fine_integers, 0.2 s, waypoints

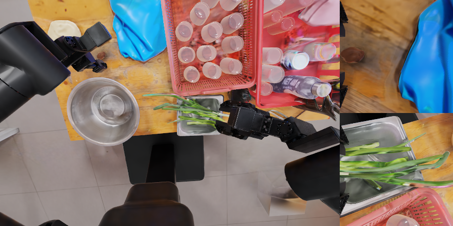R 237 -259 168, -12 44 -89, 90 -33 -28, 35. L 477 167 53, 0 0 -100, -90 -44 0, 47. Camera 451 -108 738, -31 4 -95, -9 -100 -1
23730,-25861,16796,-22459,-14709,-2043,3494,47728,16732,5328,26676,-16550,28,4685

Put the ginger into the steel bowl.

24159,-25906,15412,-22373,-14224,-1722,3570,47634,16646,2750,26662,-16587,-28,4592
